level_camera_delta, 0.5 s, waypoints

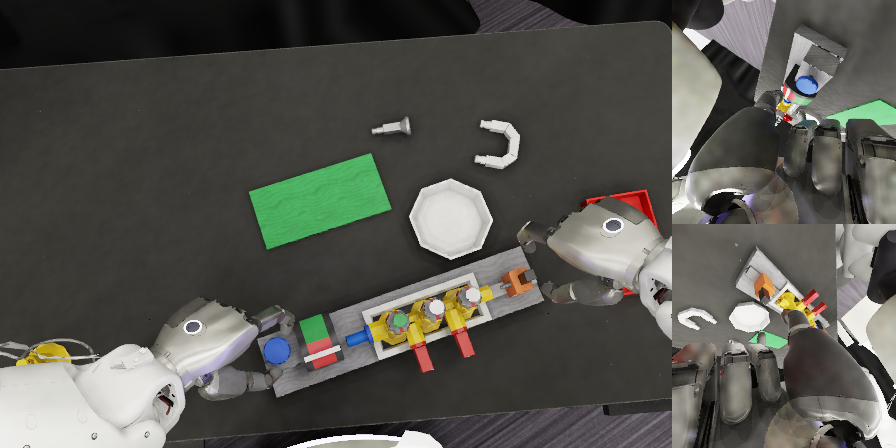R 259 794 148, -16 98 -6, 33 0 -94, 41, tips -52 -72 201, -49 -122 199, -28 -76 99, -8 -78 92, 10 -84 81. L -75 834 46, 49 86 -10, 20 0 98, 42, tips -47 74 201, -45 125 201, -19 77 101, 2 79 94, 19 86 84. Camera 956, 0 97 25, 100 0 0

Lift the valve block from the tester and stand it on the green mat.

R408505476511435487503t500499500i500501500 L501501500500500500502t500500500i500500500
